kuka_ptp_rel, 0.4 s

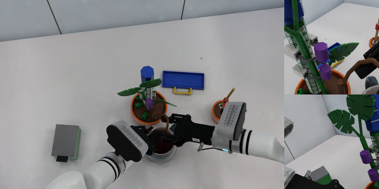R joints 13 90 -131 -72 -37 -38 85, 347 -57 131, 38 85 -37, 81 -50 -32, 43. L joints -25 -105 151 93 3 -33 -39, 351 -31 77, 53 -55 -64, -77 -63 -10, 7. Camera 102 23 1030, 35 -4 -94, -11 -99 0

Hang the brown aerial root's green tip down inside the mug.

R: GRIP(44.1)
L: PTP_REL {A1 0.54, A2 -0.69, A3 0.09, A4 -1.46, A5 0.82, A6 1.15, A7 -0.03}
L: GRIP(0.0)
